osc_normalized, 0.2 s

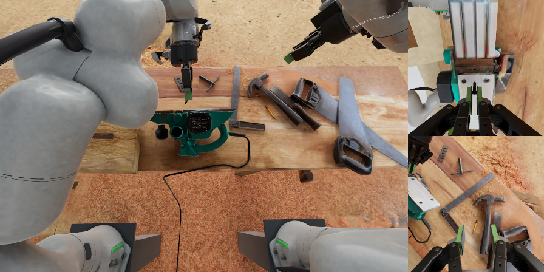R 512 -270 273, 30 33 -90, 73 -68 0, 45. L 472 38 119, -86 -3 -51, 51 -4 -86, 10. Camera 68 5 694, 40 -3 -91, -2 -100 2

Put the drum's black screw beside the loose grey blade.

[0.000, 0.000, 0.000, 0.000, 0.000, 0.000, -0.02, 0.150, 0.004, -0.008, 0.076, -0.156, -0.024, 0.99]
